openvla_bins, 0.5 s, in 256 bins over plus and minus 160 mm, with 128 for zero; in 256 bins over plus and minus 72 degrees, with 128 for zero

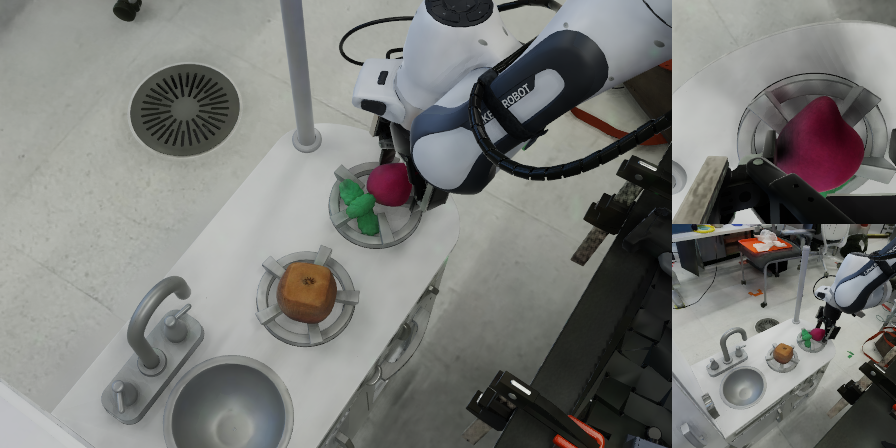R 90 -55 1146, -10 49 86, 48 78 -39, 79. Camera 1061, 0 -43 -90

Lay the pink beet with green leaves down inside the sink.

128 128 129 128 128 128 112
